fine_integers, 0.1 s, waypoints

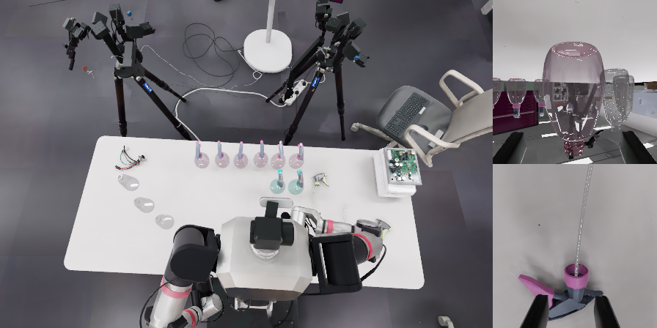R 85 -173 68, -17 -10 -98, -92 38 12, 38. L -30 287 108, 83 34 -44, -38 92 -1, 85. Camera -6 52 1386, 32 2 -95, 5 -100 0
8456,-17321,6820,16533,-24377,-227,3837,-2986,28673,10772,-3996,19984,2408,8454

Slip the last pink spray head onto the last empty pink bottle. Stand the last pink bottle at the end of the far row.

7467,-17263,4475,16553,-24392,-202,3789,-685,29731,9643,-4015,19846,2437,8538
